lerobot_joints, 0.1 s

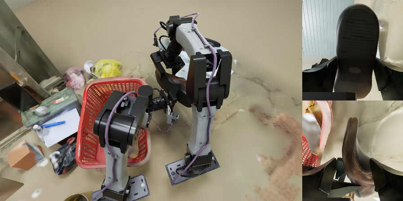R joints -10 119 106 -70 -15 -19, 398 -185 303, 16 24 -96, 19 -96 -21, 76. L joints -35 119 41 66 55 88, 304 -206 277, -1 -99 -11, -20 11 -97, 74. Camera -18 35 895, 46 -16 -88, -33 -95 0
{"right_j1.pos": -9.5, "right_j2.pos": 119.3, "right_j3.pos": 106.1, "right_j4.pos": -69.9, "right_j5.pos": -15.2, "right_j6.pos": -18.9, "right_grip.pos": 87, "left_j1.pos": -34.7, "left_j2.pos": 119.2, "left_j3.pos": 41.0, "left_j4.pos": 66.3, "left_j5.pos": 55.3, "left_j6.pos": 88.0, "left_grip.pos": 85}

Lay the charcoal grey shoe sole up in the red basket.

{"right_j1.pos": -12.2, "right_j2.pos": 122.9, "right_j3.pos": 122.7, "right_j4.pos": -82.3, "right_j5.pos": -18.2, "right_j6.pos": -22.6, "right_grip.pos": 87, "left_j1.pos": -34.8, "left_j2.pos": 118.5, "left_j3.pos": 40.8, "left_j4.pos": 67.3, "left_j5.pos": 55.6, "left_j6.pos": 87.8, "left_grip.pos": 38}
